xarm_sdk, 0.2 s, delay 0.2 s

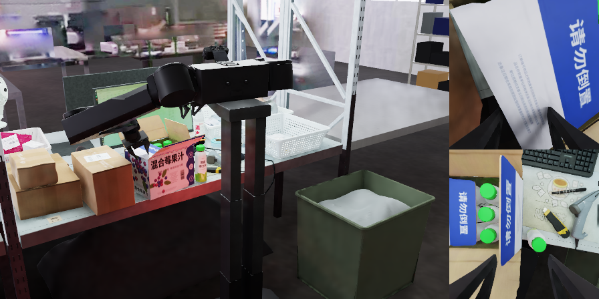R 547 -28 331, 33 10 -94, 32 -95 1, 60. L 513 210 192, 18 -34 -92, -4 -94 34, 50. Base. Camera -1259 721 876, 83 -43 -34, -46 -89 0
right.set_servo_cartesian([547.0, -27.6, 331.5, 179.7, -20.1, 18.6])
right.set_gripper_position(513)
left.set_servo_cartesian([512.9, 209.7, 191.6, 160.0, -10.7, 1.2])
left.set_gripper_position(426)
base.move(0.0, 0.0, 0.0)

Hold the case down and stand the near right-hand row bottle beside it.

right.set_servo_cartesian([559.9, 16.1, 331.5, 179.5, -20.2, 18.3])
right.set_gripper_position(527)
left.set_servo_cartesian([504.5, 206.4, 181.7, 160.1, -9.4, 0.7])
left.set_gripper_position(422)
